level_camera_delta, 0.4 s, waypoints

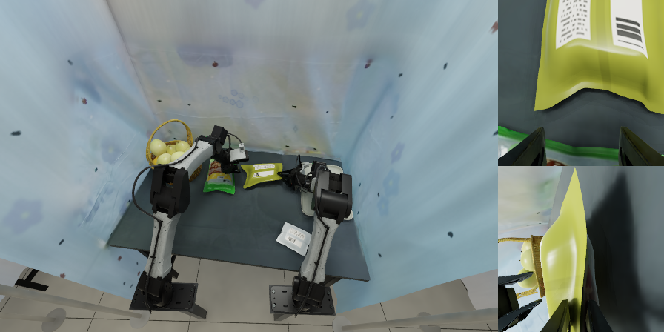R 150 759 595, -79 29 53, 23 96 -18, 14. L -56 715 609, 52 83 22, 14 17 -98, 50. Camera 799, 0 76 65, 100 0 0

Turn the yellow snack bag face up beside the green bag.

R500500500500500500495 L518539497498510502499
